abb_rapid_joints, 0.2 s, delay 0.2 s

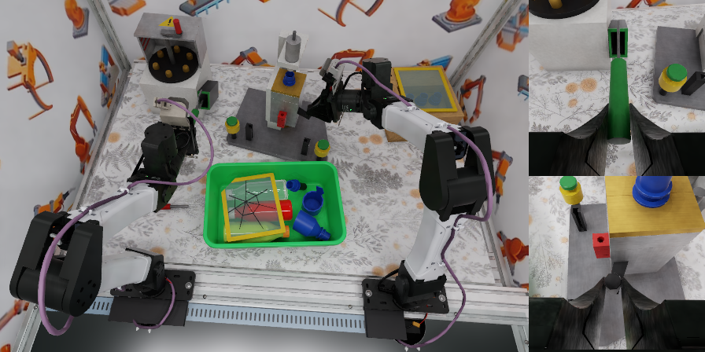R joints 14 114 80 -1 -52 -28, 462 -71 151, 31 88 -36, 94 -34 0, 17. L joints -12 69 26 31 -9 -2, 373 252 154, 97 -6 -24, -6 -100 0, 20. Camera -131 35 850, 47 1 -88, 5 -100 1
T_ROB_R: MoveAbsJ [14.1,113.6,80.5,-1.0,-52.2,-27.5], vmax, fine, tool0;
T_ROB_R: g_MoveTo 16.5;
T_ROB_L: MoveAbsJ [-11.5,69.2,26.2,30.7,-8.5,-1.7], vmax, fine, tool0;
T_ROB_L: g_MoveTo 20.0;

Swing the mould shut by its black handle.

T_ROB_R: MoveAbsJ [14.9,114.3,81.3,-1.1,-51.6,-27.6], vmax, fine, tool0;
T_ROB_R: g_MoveTo 2.1;
T_ROB_L: MoveAbsJ [-11.8,69.4,26.1,30.2,-9.1,-1.5], vmax, fine, tool0;
T_ROB_L: g_MoveTo 3.6;
